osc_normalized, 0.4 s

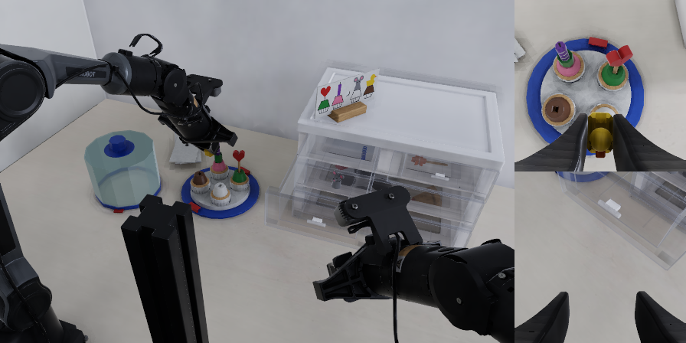R 187 -116 208, 51 50 -71, 70 -72 0, 46. L 420 215 159, 48 -8 -87, -12 -99 2, 16. Camera -199 -140 657, 72 30 -62, 38 -93 0

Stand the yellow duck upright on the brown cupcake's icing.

[0.000, 0.000, 0.000, 0.000, 0.000, 0.000, 0.06, 0.083, 0.196, -0.307, 0.033, 0.068, 0.062, 0.76]
